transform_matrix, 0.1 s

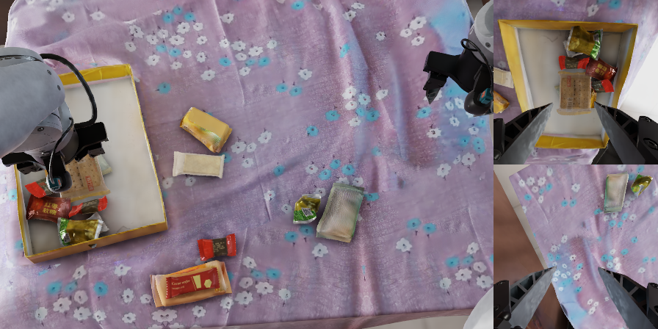R 294 -444 157, 0 0 -100, 71 71 0, 65. L 498 116 106, 17 2 -98, 14 99 5, 65. Camera 100 2 825, 34 -17 -93, -44 -90 0
right matrix: -0.707 0.708 -0.003 0.294 0.708 0.707 0.000 -0.444 0.002 -0.002 -1.000 0.157; gripper: 0.065
left matrix: -0.975 0.141 0.175 0.498 0.147 0.989 0.023 0.116 -0.170 0.048 -0.984 0.106; gripper: 0.065

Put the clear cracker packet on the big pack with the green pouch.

right matrix: -0.706 0.708 -0.003 0.294 0.708 0.706 -0.001 -0.444 0.002 -0.003 -1.000 0.158
left matrix: -0.973 0.149 0.174 0.503 0.153 0.988 0.012 0.117 -0.170 0.038 -0.985 0.100; gripper: 0.083
